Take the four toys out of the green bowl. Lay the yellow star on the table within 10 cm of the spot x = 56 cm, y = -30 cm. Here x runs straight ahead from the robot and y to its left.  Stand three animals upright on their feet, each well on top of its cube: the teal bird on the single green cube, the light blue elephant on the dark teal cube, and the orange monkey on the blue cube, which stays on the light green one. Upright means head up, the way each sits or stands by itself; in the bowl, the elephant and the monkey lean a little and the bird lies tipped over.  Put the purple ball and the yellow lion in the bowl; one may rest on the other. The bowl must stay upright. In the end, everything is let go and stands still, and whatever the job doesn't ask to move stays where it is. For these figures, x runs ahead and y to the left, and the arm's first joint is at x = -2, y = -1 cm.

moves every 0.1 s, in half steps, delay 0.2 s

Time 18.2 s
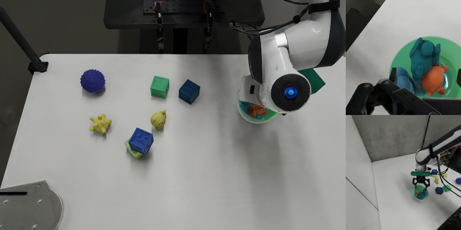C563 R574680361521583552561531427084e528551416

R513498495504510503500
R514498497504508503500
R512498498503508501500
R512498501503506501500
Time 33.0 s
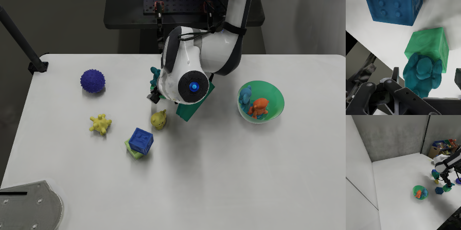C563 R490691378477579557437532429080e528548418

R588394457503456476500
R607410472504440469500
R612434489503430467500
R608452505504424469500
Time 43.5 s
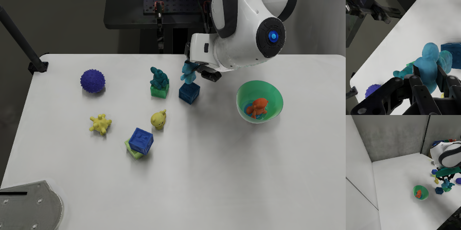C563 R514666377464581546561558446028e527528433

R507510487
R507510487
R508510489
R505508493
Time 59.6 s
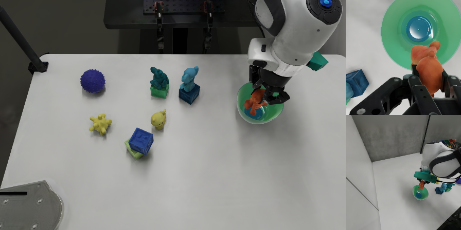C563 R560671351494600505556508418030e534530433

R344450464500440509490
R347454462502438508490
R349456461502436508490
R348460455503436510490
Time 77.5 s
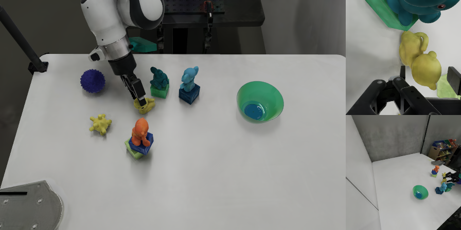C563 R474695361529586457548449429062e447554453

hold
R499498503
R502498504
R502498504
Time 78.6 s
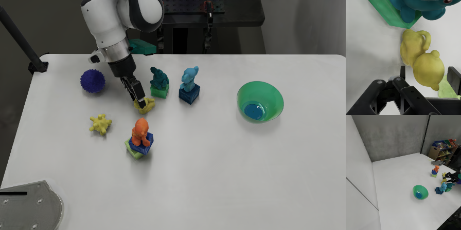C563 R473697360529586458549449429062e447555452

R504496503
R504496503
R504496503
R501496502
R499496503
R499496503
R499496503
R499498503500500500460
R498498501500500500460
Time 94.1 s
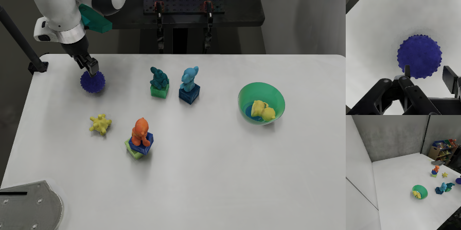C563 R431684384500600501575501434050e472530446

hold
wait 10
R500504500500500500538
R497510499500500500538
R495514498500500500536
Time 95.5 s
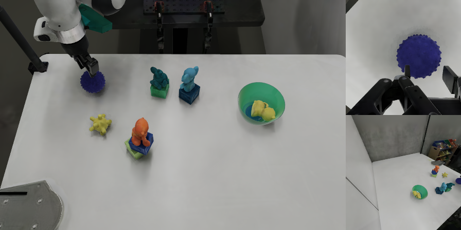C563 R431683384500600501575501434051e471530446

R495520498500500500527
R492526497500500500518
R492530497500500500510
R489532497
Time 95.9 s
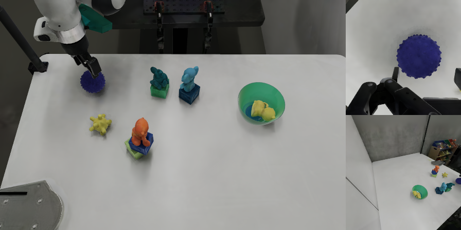C563 R431684384500600501575501434083e471530446

R487534496
R485534492
R482536491
R480536492
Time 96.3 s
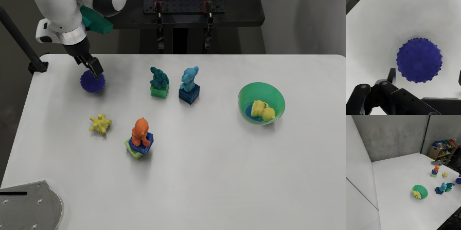C563 R432686385501600501575500433088e471531446

R479536490
R479536490
R481538490
R481536490
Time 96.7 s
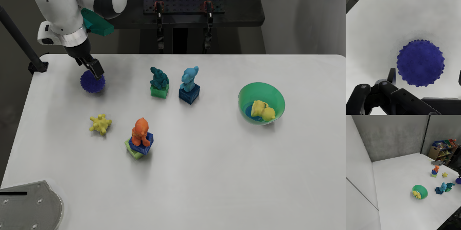C563 R432688385501600501574500433088e470533445

R481536490
R480538488
R482536487
R483538489
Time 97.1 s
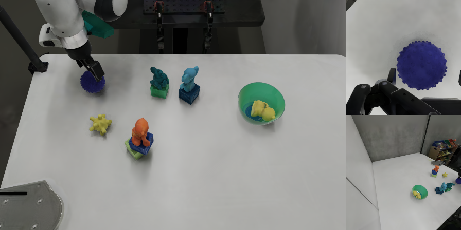C563 R432691385501600501574500433088e469535444

R483538489
R483536489
R481538490
R483538489500496504500
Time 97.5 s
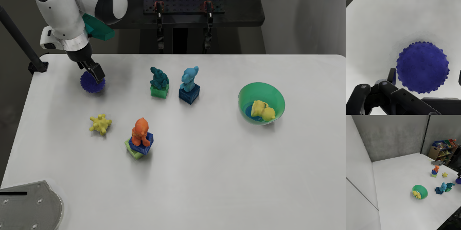C563 R432693385502600501574499433088e467536443

R483538489500496504500
R483538489501496506500
R483540489501496506500
R483538489501496506500
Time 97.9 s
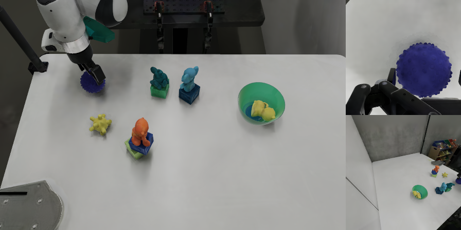C563 R431696385502600501574499433088e466538442

R483538489
R483538489
R483536489
R487536493
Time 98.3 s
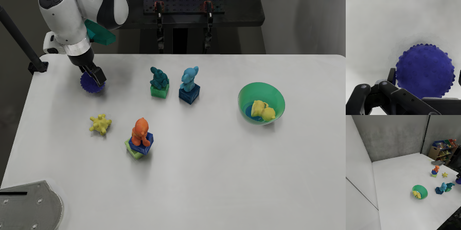C563 R431698385502600501574499433088e466540441

R489534497
R490532498
R489526497
R488522495
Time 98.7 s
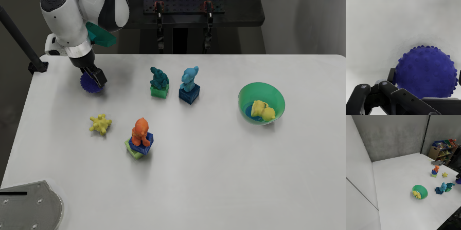C563 R432700385502600501574499433088e465541440

R488520495
R487518493
R488518495
R488518495
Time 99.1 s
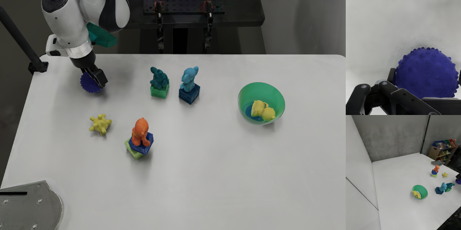C563 R432701386502600501574499433088e465542440

R490514494
R493510495
R496504497
hold
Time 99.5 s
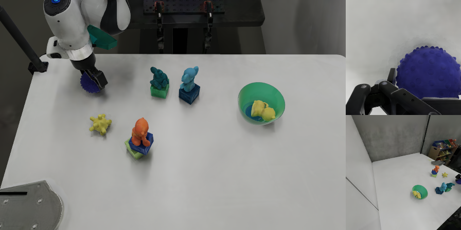C563 R431703385500600501576501435088e466544438

hold
R501496502
R501496502
R501496502
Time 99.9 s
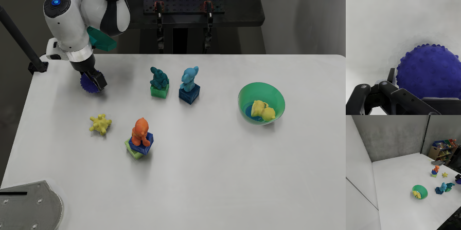C563 R430704385499600501575501434088e465545438

R501496502
R501496502
R501496502
R501496502
R501496502
R501496502
R501496502
R501496502
R503496501
R504498503
R504498503
R504500503
R504500503
R504500503499500498460
R504498503499500498460
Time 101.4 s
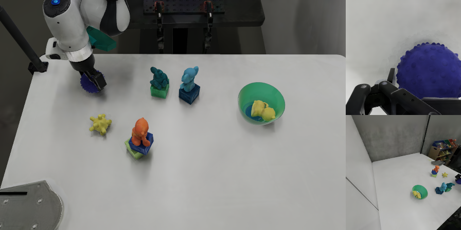C563 R430704385499600501575501434088e465544438

R504498503499500498460
R504502503501500497460
R504504503501500497460
R504504503501500497460
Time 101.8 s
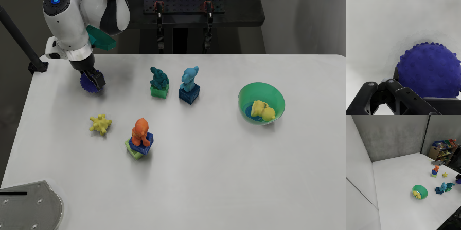C563 R430703385499600501575501434077e466544438

R503494501
R503484501
R503460501
R503438501502502499490
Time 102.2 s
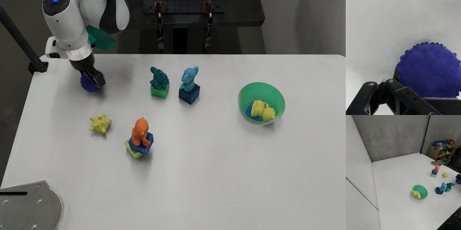C563 R430703385499600501575501434077e465543439

R511406499500506500490
R519384497500510500490
R546368494500516500490
R571360493500522500490
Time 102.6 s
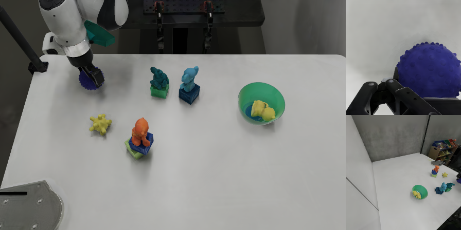C563 R430696384500600501574501433077e467539441

R604362489500528500490
R631366484502532499490
R654380481502536499490
R664392478500538500490
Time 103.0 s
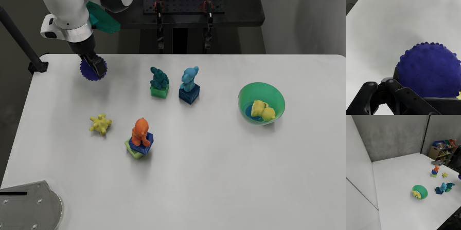C563 R439679382500600501568501427077e477526447

R669410478500540500490
R669422478500542500490
R671434477500546500490
R670442473498546501490
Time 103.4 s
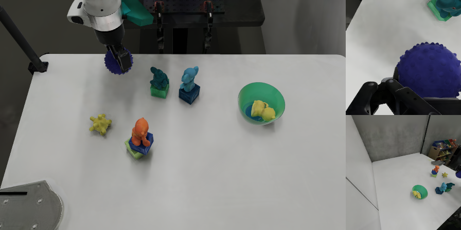C563 R463665378500600502555502416077e492516452

R672452472497548499490
R673460469497548499490
R675468468499548498490
R674476466499546498490
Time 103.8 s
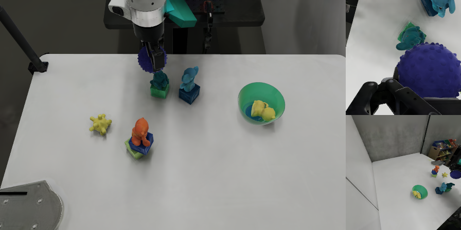C563 R489659374499600502536502407077e503512456

R675484464499546498490
R675492459499544498490
R675502455499542498490
R675514447499542498490
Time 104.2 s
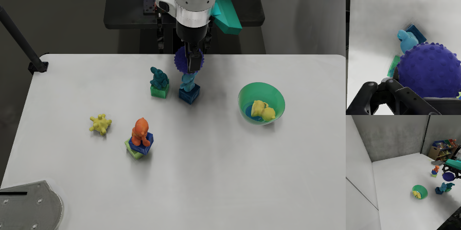C563 R512657372499600501518502402077e510511456

R674534444501538497490
R671550443502536499490
R653570443502530499490
R638582444500526500490
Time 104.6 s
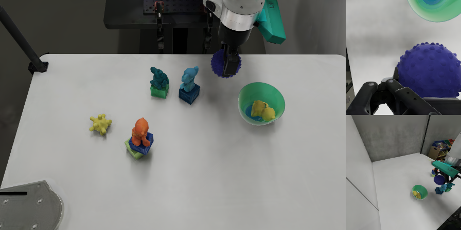C563 R541658368500600501496501400077e517513451

R603592447500520500490
R576594447498516501490
R547584451496512502490
R531572455496508500490
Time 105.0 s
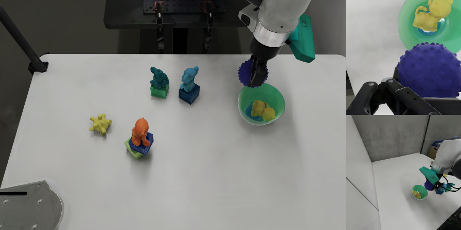C563 R560668366500600503484503401077e524521441

R519546459496504500490
R515526463494502501490
R511510465494502501490
R513504469494502501490
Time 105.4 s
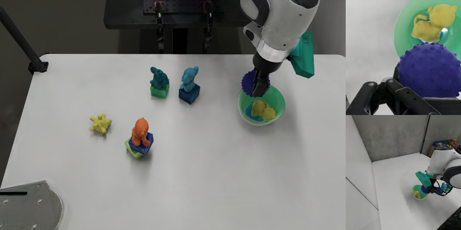C563 R563678364501600504481504402077e527527434

R512502471494502501490
R513504473494502501490
R510506477
R508506485
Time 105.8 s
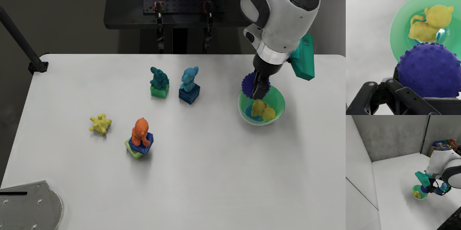C563 R564678363500600503481503402077e528528433

R503506492
R500504496
hold
hold
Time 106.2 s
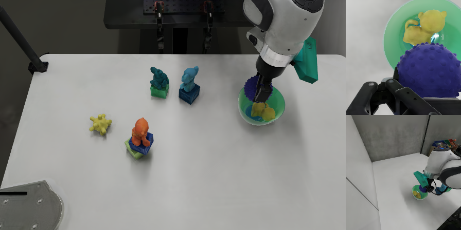C563 R565679360500600501480501402077e529529432

R499496503
R499496503
R499496503
R499496503
R499496503
R499496503
R499496503
R499496503
R499496503
R499496503
R499496503
R499498503
R500498504
R498500505
R498500505
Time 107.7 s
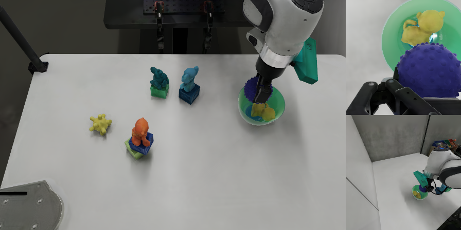C563 R565679360500600501480501402076e529529432

R499506503
R502510499
R504514498
R504520495
R505526493
R505528493
R506532490
R509534486
R508532485
R509534482
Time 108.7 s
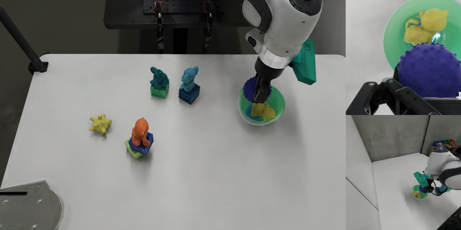C563 R565680361500600502480502402076e529530431

R510534479
R510532479
R508534480
R508536480
